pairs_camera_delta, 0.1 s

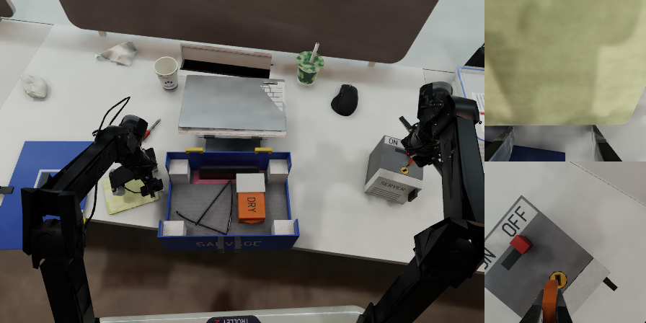R 434 -9 803, 30 34 89, 36 82 -43, 9. L -242 52 922, 18 42 89, -36 -82 45, 65. Camera 850, 4 -49 -87

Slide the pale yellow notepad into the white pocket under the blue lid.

R: position x=+0 y=+1 z=-1 rotation rx=-0.7 ry=+0.2 rz=-0.4 grip=-9 | L: position x=+0 y=+0 z=+0 grip=+1
